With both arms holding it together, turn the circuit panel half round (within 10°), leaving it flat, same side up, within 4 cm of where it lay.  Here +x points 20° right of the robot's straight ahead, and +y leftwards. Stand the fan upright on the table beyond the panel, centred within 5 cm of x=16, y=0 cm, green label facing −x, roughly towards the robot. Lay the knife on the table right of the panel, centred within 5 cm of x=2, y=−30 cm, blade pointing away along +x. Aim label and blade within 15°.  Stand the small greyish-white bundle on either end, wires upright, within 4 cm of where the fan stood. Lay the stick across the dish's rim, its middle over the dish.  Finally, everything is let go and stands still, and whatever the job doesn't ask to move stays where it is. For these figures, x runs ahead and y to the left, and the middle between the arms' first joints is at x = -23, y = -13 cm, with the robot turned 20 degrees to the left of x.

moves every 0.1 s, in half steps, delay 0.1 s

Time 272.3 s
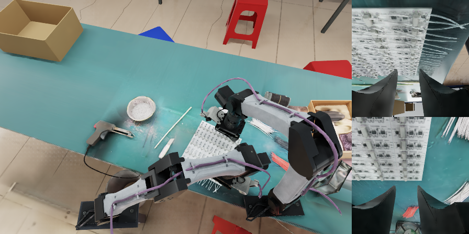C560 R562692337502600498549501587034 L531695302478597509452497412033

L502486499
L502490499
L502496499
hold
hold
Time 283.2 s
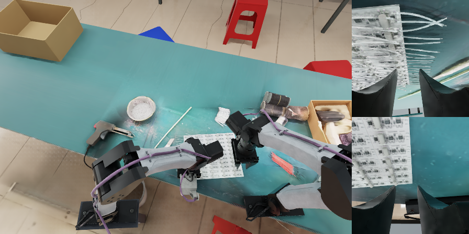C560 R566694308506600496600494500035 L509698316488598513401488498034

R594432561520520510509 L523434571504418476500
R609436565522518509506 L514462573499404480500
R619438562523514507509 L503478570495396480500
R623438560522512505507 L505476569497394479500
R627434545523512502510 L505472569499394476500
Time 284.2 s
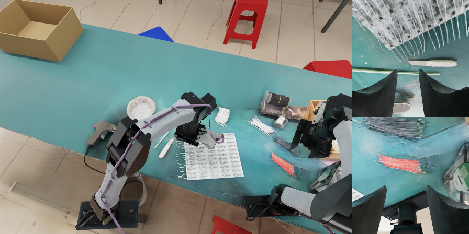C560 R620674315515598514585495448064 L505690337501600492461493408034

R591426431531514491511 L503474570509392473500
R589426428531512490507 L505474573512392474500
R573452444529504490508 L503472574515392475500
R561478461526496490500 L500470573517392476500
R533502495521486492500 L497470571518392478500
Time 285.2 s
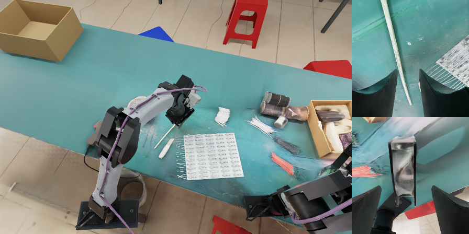C560 R643668293529593522569496427080 L501696355520597513571495429034

R496490524513488500500 L495474536521480497500
R496490524513488500500 L496460538521486497500
R497492521513490500500 L499454538522488496500
R499492516511492499500 L499454538522490496500
R499494512507496501500 L499452538523490498500
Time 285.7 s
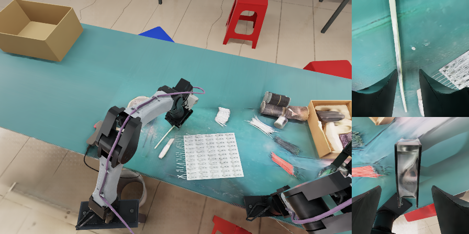C560 R643667295528592527571499430080 L501700354519597514576495435034

R501496506 L500450540523490498500
R501496502 L499452534519492498500
R503496501 L499464525514494497500
R504496498 L502480519508496498500
R504496498 L505490511
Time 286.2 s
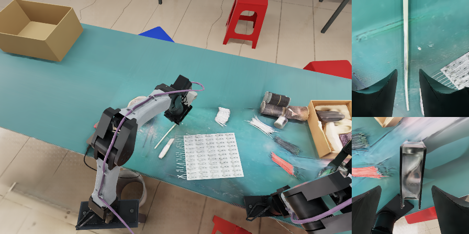C560 R642667296527592530573501431080 L500695358520595523578499438034

R504496498 L505494506
R502496499 L504498503
hold
hold
L501504497
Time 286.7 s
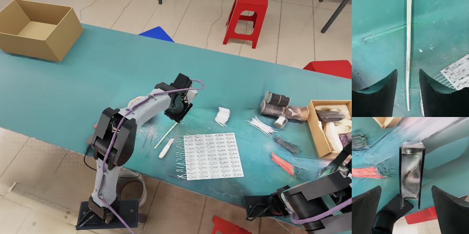C560 R643667296527591530572501431080 L501693360520595525579500438034

L501504497
L501504497
L501504497
L501506497
L499506498
L499506498
L499506498
L499506498
L499506498
L499504498
R502504495 L500516500501502502500
R502508490500504500500 L500528500
R501526488 L500544500498504501500
R499544489 L495564494495506503500
R491564491 L493566490494506505500
R485570492 L489564486492506506500
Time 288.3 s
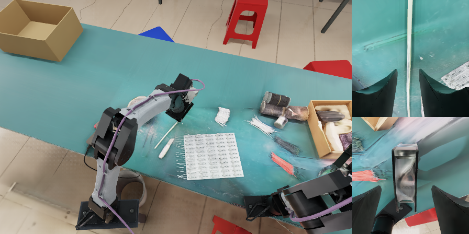C560 R645669295529591529570500429080 L502695362522593528579500438034

R486558494 L489548487494504505492
R486544494 L490536489494504505492
R488530497501498502486 L492532488493504504490
R488520497501498502486 L492530488495504503495
R488516497501498502477 L492530488495504503492
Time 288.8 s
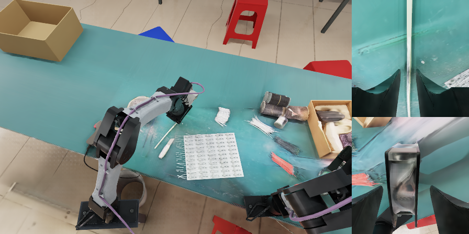C560 R644677294529591529570500429071 L502699361521594527578500437023

R488514497501498502484 L492528488495502503494
R488516497501498502476 L493524490495502503493
R488516497501498502484 L496516495
R491510500501498502481 L496516495496502502495
R493508499499500503486 L494518496
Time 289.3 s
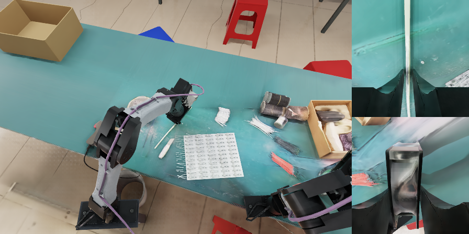C560 R644678294529591529570500429040 L502700361521594526577500436012

R493508499499500503461 L494516496
R493508499499500503461 L492516497
R493502499499500503461 L492518497
R493496499 L492518497
R494480501 L492518497497498504490
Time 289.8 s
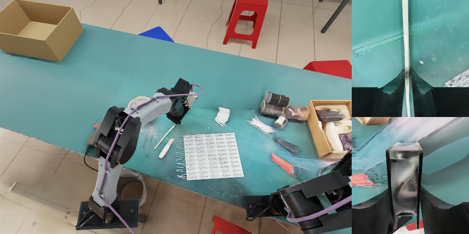C560 R644678294530591529571499429040 L502700360522594525577499436010

R496460502 L492518497497498504490
R501448502 L491512495497498504494
R515438508504500494490 L491504495497498504494
R530442512505500487490 L491486495497498504494
R537446516507500483490 L492466497
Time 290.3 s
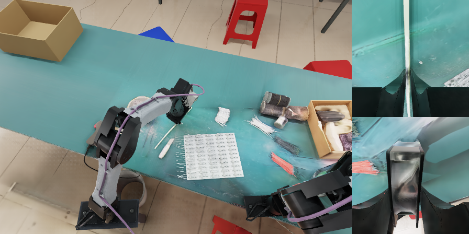C560 R638676292521594526571504429040 L502700360523594525576499436007

R534452515506500484490 L493446499
R531456514506500486490 L502428508
R531456514506500486490 L511418519509500496494
R531456514506500486490 L513414522513500494494
R528462511506500486490 L513428522513500494494
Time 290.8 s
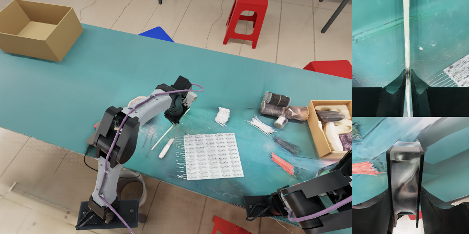C560 R640674292523594527571503429040 L499696357518597519577498436007

R518474509505500491490 L511440519513498494494
R509486505 L511446517513498494494
R506492504 L510450515511498495494
R504496503 L510450515511498495494
L511450517513498494494
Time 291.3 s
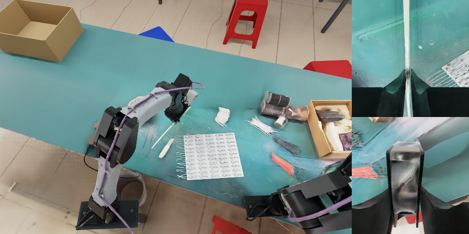C560 R643671293527592528571501430040 L500694358518596519577498436007

L509456514511498495494
L506464508509500496494
L505466506507500496494
L504476503505500497494
L503490501
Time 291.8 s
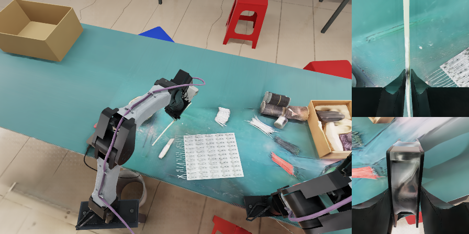C560 R643670294527592529571501430040 L501689360520595523577500436007

hold
L501506497
L501506497
L499506498
L499504498
L499504498
L499504498
L499506498
L499504498
L499504498
L499504498
L499504498
L499504498
L499504498
R473494518500488500490 L470504512
R445490533500476500490 L443502525498498501494
R403482556500458500490 L400502546
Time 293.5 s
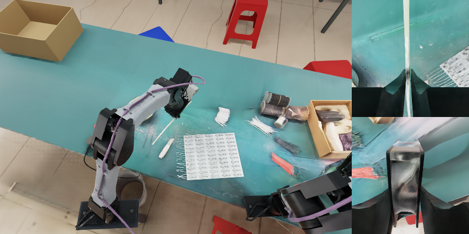C560 R642670295527592529573501431040 L499688361520595525578500437007

R376480569500446500490 L371500559498500501494
R365486570498444501490 L360498559
R369492564496448502490 L366496559499508498494
R377494558494452501490 L393502554500510496494
R382494555492456502490 L417512554502512495494
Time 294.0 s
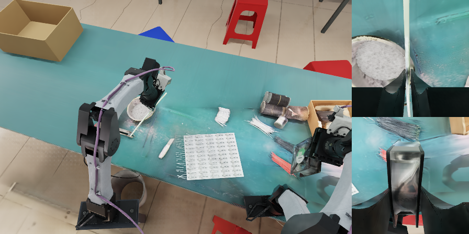C560 R616664311512590541595501469040 L471687373516595525583501444007

R382490560493456499490 L458530532497514495494
R382488564495456498490 L489542510494514496494
R379496568496454495490 L507538501494514496494
R379498572497452495490 L513532500496512495494
R379504572497450495490 L513532498496510495494
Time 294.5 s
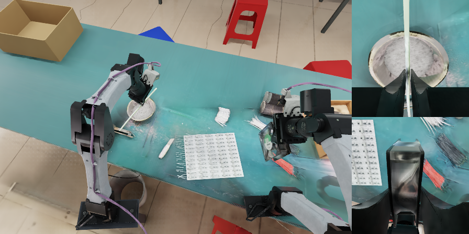C560 R588662326494591541599502510040 L461687379517595527582502443007

R379508570496448493490 L512532497494508496494
R377512571496446493490 L510534493494508496494
R375516572499442494490 L510532493494508496494
R375520572502438495490 L510532493492508497494
R371522569502434495490 L510530493492508497494
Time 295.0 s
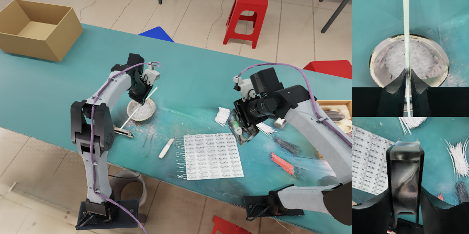C560 R561663343480591535589502546040 L461688380518594528581502442007

R368526567500430496490 L508528494492506497494
R366530567500428496490 L506518495495504498494
R365530566501428497490 L505506497
R365530561501428497490 L503504496
R377528553501432497490 L503504496
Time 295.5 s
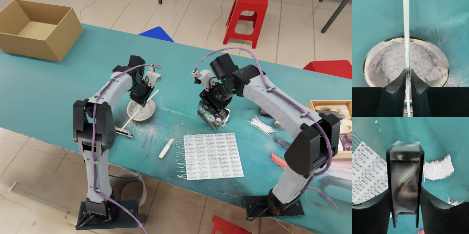C560 R534668360468592524562501578040 L462691379520595525580499440007

R383526548502434499490 L501504497
R417536530502448499490 L501504497
R441548515503462501490 L501504497
R470544497500476500490 L501504497
R481532494499484498490 L501504497
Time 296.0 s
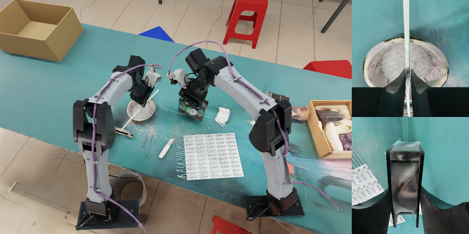C560 R517675370462592514536501593040 L462691379520595525580499440007

R489524486499488498490 L501504497
R491524482496490497490 L501504497
R492526479495490498490
R496528473493492495490
R496528473493492495490
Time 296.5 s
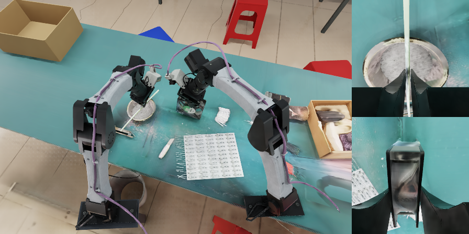C560 R515676372460590515533499594040 L462691379520595525580499439007

R497526475493492495490
R497524475493492495490
R497524475493492495490
R496522478494494496490
R498514483495496498490
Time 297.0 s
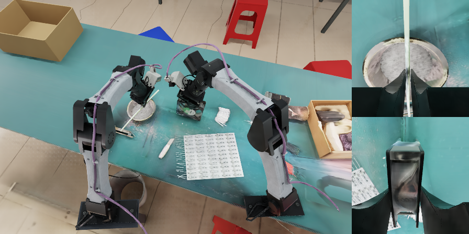C560 R515677371461591513531499595040 L462691379520595525580499439007

R503512488495498498490
R505512487495500498490
R505510488495502498490
R506510490495502498490
R505508493495504498490
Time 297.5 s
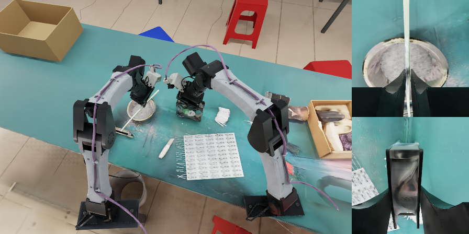C560 R514678370461591513529499596040 L462691379520595525580499439007

R505510493495504498490
R504504494495504498518 L498502501500500500514
R504500494495504498518 L497500499
R501498497496504500534 L498496501500500500506
R497492512503500501520 L498476510
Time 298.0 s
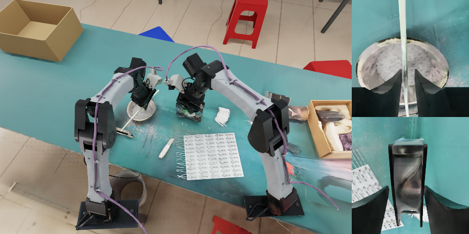C560 R515678367461592509530503595060 L462694377520596521579497439019

R503482514506500499511 L497456517511498499508
R506472517509500500500 L498450519513498498510
R512454521512500501500 L498440523514498497506
R519438520512500501500 L499428525514498497500
R521422525515500504500 L502410526518498496500
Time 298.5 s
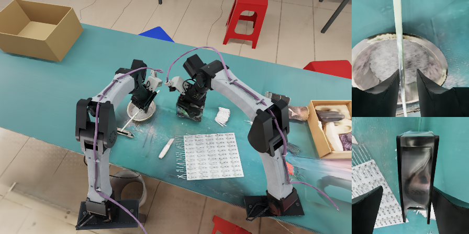C560 R517678364464593504530508595075 L462695374519597516579495439025

R524416526519498506500 L504400527522498496500
R546426526518518514500 L519412498527496491500
R567430523519536520500 L531416472532492489500
R591444513514556524500 L542418440537488484506
R604462507510568524500 L545422427538486482506
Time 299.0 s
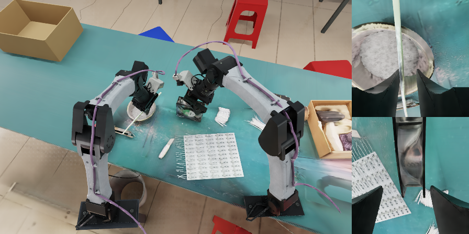C560 R524670364459590511540507592075 L465692369520596521579496438026

R616478501507578528500 L547432410534482479507
R623484500508586530500 L549444400534480479500
R631484499511590528495 L552448397536478478506
R631484500516592528495 L551448395536476478505
R636488501520594523495 L552450397538472477507
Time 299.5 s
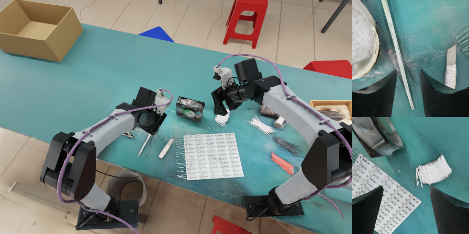C560 R547669362454580539578514561072 L478690345529588537580499440037

R641494502523596520500 L551454399538470477500
R648502502527598514500 L537472429532470480500
R655506502528598511500 L521490461529470482500
R661510502529600506500 L505500497522472487500
R665512502531602500500 L498500514517476489500
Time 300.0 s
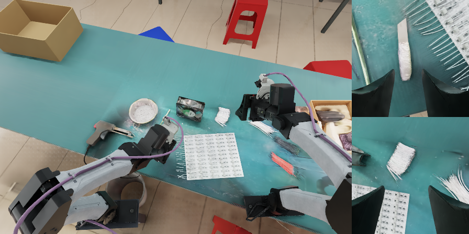C560 R572672359475564573597523513069 L488694322534579551583501444042

R670516497532602493495 L498480528514480489500
R675520495531604487495 L500472527512486492500
R681520488529606482500 L503468525512490492500
R684520481526606476500 L503466525514490491500
R658532481518590478500 L505464524514490491500
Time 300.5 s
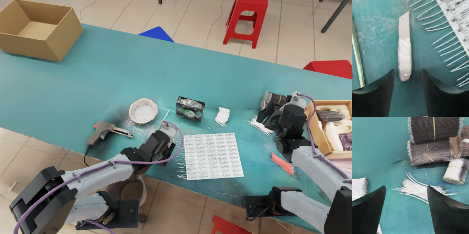C560 R600677359524545586589525463065 L487697322531578554586501449042

R625552477508572480500 L505464524513490489500
R583552479501548484500 L506466522511492490500
R558544483497534488500 L507468519509496491500
R544520490497524490500 L505476515506498495500
R537502493500520491500 L505482511505500496500
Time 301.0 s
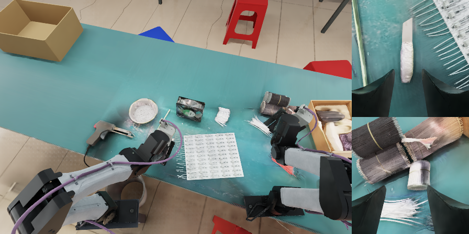C560 R614688356551538577576522439065 L487695323531576557587501451042

R534490497503518492500 L507486510
R532488498503516492500 L506488508
R530488499503514492500 L503492505
R530488499503514492500 L501496502
R526492498501512493500
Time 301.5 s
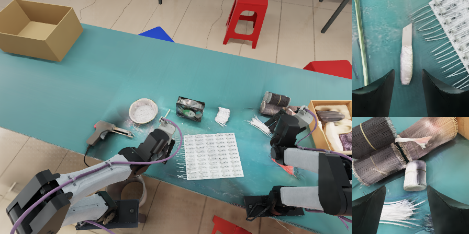C560 R616688356554537576575521437065 L488693324532574559587500452042

R518494500499508494500
R511492504500504496500
R505490506
R502490508
R500490509
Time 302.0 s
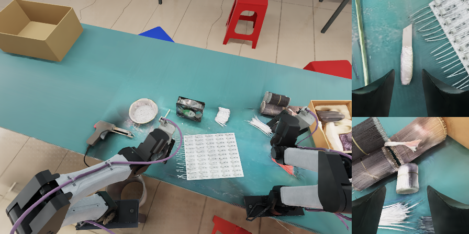C560 R618689355558537573572519433065 L488693325532574559588500452042

R500492509
R499494507
R499498503
hold
hold
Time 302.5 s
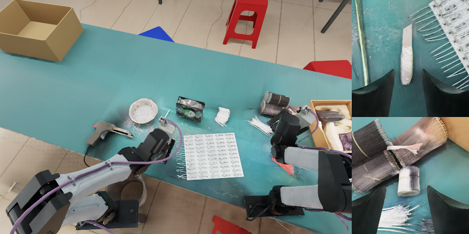C560 R619688356558536573572519433065 L488693325532574559588500452042

hold
R504502503501502502493 L499512503
R510504502501504502493 L498524505
R512518507500506500492 L496542506
R512530510 L489566496495502507500
R509546509 L481574485489504510500
R506552508 L479568479487504511500
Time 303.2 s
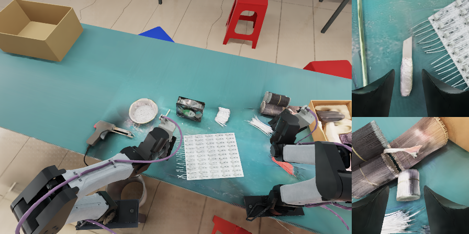C560 R620690358560534573571520432055 L490694329535570563588499452042

R502544504 L483552479491502509500
R502534499 L486544480493502508500
R500514500498502501486 L485540478491502509492
R498508501498502501486 L485538478491502509492
R497506499498502501477 L486536480491502509491
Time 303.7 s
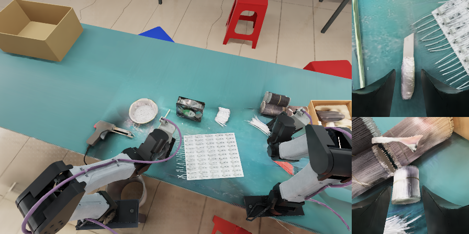C560 R621696359560535572571519432045 L489697329535570562588499452037

R498508496498502501484 L486538480491502509495
R498508496498502501460 L488530484494502505493
R498508496498502501460 L493518490496500502495
R496506493498502501460 L492518488495500504494
R497504488 L492518488494500505500
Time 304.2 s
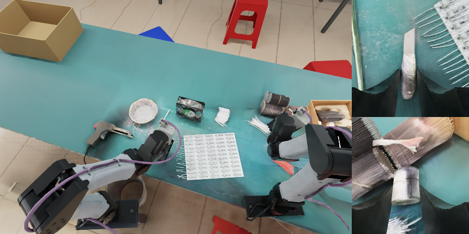C560 R621696360561535572570519431041 L488699328534572561587500451026

R499492480 L490518489494500505495
R498478474 L490518489495500504500
R497456475 L490518489495500504494
R498436481 L490518489494500505495
R499428489509502500490 L488518490494500505493
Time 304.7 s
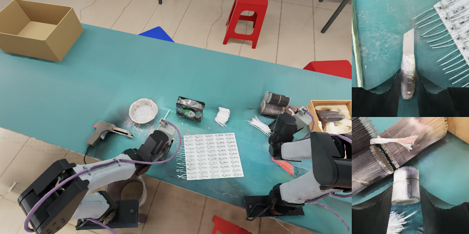C560 R621694357561539569570516430041 L488699328534571561587500451022

R501430497511502499490 L490520489494500505490
R500446504511500499490 L490518489495500504490
R500460509511500499490 L492518488495500504490
R500472509509500500490 L490512489494500505490
R499478507507500501490 L490506489494500505490
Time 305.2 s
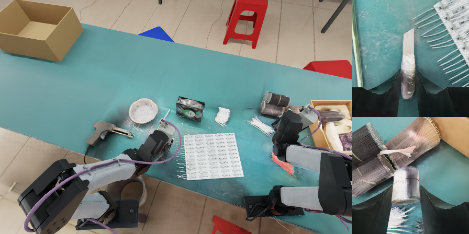C560 R621687355561538570569517430041 L488699328534571561587500451021

R500476509509500500490 L490486489495500504490
R498474510509500500490 L494466492
R499478507509500500490 L496454497
R500486504 L506442508
R501496502 L517442516507500492490
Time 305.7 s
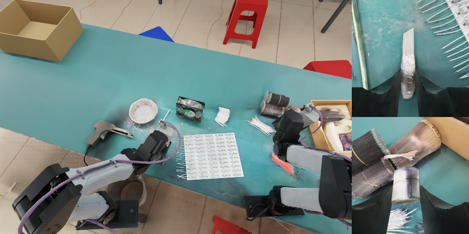C560 R621685356561536570569518430041 L485699324529577556587502451021

R500498500 L524446522510500488490
L525450524512500488490
L521454521510500488490
L521456521510500488490
L522454523512500488490
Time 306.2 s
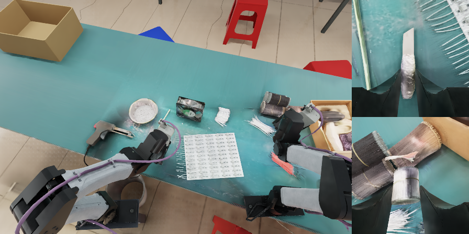C560 R621684356561536571569519431041 L484697324529578555587502451021

L520462517511500490490
L512478510506500495490
L505492506
L502496504
L502498504
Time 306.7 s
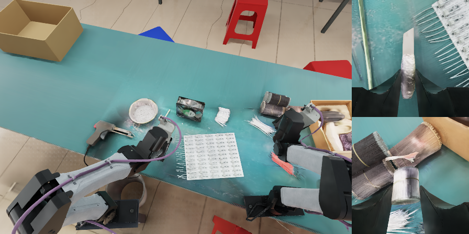C560 R621684356561535571569519431041 L487692326532574559587501451021

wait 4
R504498489495494507490 L527492496499498498490
R506494479491490513490 L552482492498496496490
R507482470485480525490 L589474486496492497490
R507472470484470532490 L604476481493486499490
R505460473484462535490 L614474482494482496490
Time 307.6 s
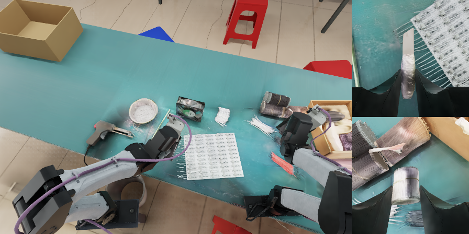C560 R624685348556549567569518430041 L499687325536573558586498449021

R496456478481452534490 L614472487496478495490
R492458475474446533490 L614478487496476495490
R493458472470442530490 L618484487497476495490
R497460470468438525490 L620496486497478495490
R501470466464434522490 L620506486497478495490
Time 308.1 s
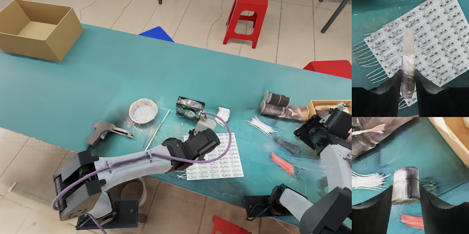C560 R627679336528576559575521437041 L527679321536573558588493454021

R508484458456430515490 L618520487498478496490
R517490454453426509490 L620530486498478496490
R526500447449424500490 L620540486498478496490
R532510442448424494490 L619548484498480496490
R538522437446424486490 L616554486498480496490
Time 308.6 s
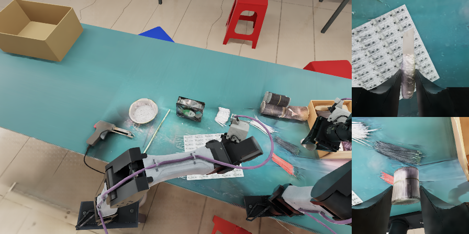C560 R628676323498595531592514463041 L556680317535573559591487461021

R542530431444426481490 L613556485499482498490
R542538426441424475490 L594562488499482498490
R540542423439424472490 L580566490502484499490
R534550419438424468490 L542574495503486501490
R530554412437424466490 L514584502504490503490
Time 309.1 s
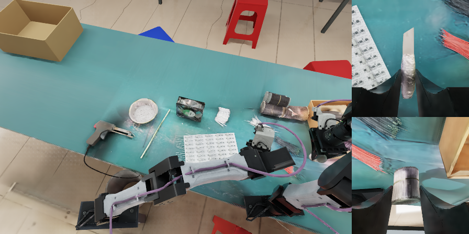C560 R635681311507600499600493504041 L579687314535572560593483467021

R530548412440424463490 L495574503503492505490
R530538416442424459490 L483570502502494513490
R523538438457444472490 L478570500501494515490
R513544454466464485490 L478568500501494515490
R506538471476480496490 L478564500502494513490
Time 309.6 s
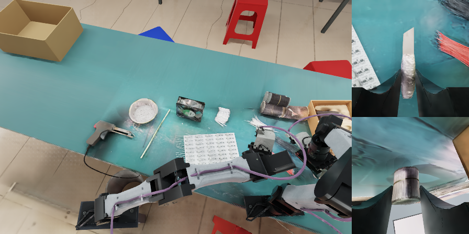C560 R641692299535592482586476546041 L582691314536570561593479469021

R497532475480488501490 L478560500502496513490
R491528478482492504490 L477558498501496515490
R489526478483494506490 L478550500502496513490
R490522480485494505490 L480546501502496513490
R489518483485494505490 L479548499502496513490
